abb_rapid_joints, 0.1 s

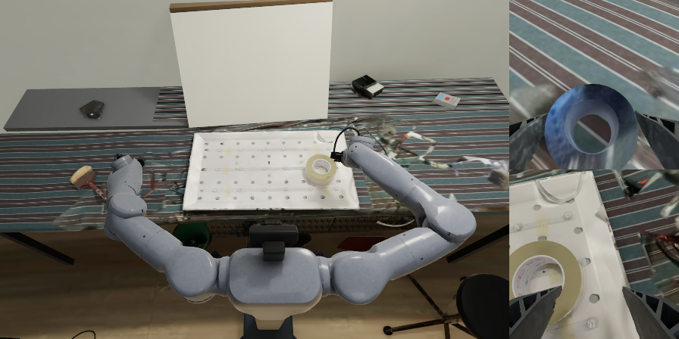R joints 19 -22 -22 -105 148 31 -63, 492 -315 151, 45 -12 -88, -26 -97 0, 53. L joints 1 -34 43 -43 -139 22 16, 543 633 17, 48 39 -79, 63 -78 0, 77. Camera -164 27 1131, 54 2 -84, 0 -100 -3
T_ROB_R: MoveAbsJ [18.9,-21.8,-22.1,-105.3,148.1,30.7,-62.8], vmax, fine, tool0;
T_ROB_R: g_MoveTo 52.9;
T_ROB_L: MoveAbsJ [0.6,-34.1,43.2,-43.4,-139.0,21.6,15.9], vmax, fine, tool0;
T_ROB_L: g_MoveTo 77.5;

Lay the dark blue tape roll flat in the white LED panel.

T_ROB_L: MoveAbsJ [1.4,-34.8,43.1,-42.1,-139.3,21.9,15.3], vmax, fine, tool0;
T_ROB_L: g_MoveTo 37.8;
